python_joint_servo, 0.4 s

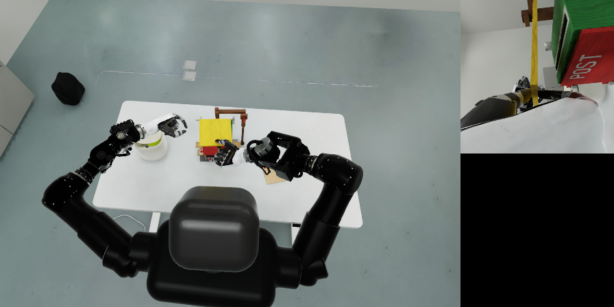R joints 119 -24 -28 94 114 -21 -10, 437 34 210, 70 71 -2, -9 6 -99, 4, tips -24 141 198, -32 165 213, -39 127 163, -60 130 156, -82 134 150. L joints -69 57 -19 -83 24 -18 13, 474 152 237, -9 -96 -26, 98 -4 -19, 15, tips 28 119 189, 30 171 199, 37 127 148, 58 132 141, 79 136 135. Camera -81 -48 1099, 47 2 -88, 4 -100 -1
right.servo_j([2.073, -0.413, -0.486, 1.641, 1.995, -0.363, -0.181])
right.gripper.move(0.004)
right.move_thumb(-0.024, 0.141, 0.198)
right.move_index(-0.032, 0.165, 0.213)
right.move_middle(-0.039, 0.127, 0.163)
right.move_ring(-0.060, 0.130, 0.156)
right.move_little(-0.082, 0.134, 0.150)
left.servo_j([-1.209, 0.989, -0.327, -1.443, 0.419, -0.318, 0.234])
left.gripper.move(0.015)
left.move_thumb(0.028, 0.119, 0.189)
left.move_index(0.030, 0.171, 0.199)
left.move_middle(0.037, 0.127, 0.148)
left.move_ring(0.058, 0.132, 0.141)
left.move_little(0.079, 0.136, 0.135)

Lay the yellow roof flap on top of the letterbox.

right.servo_j([2.079, -0.410, -0.465, 1.602, 2.075, -0.415, -0.209])
right.gripper.move(0.000)
right.move_thumb(-0.024, 0.140, 0.198)
left.gripper.move(0.020)
left.move_thumb(0.028, 0.120, 0.189)
left.move_index(0.030, 0.170, 0.199)
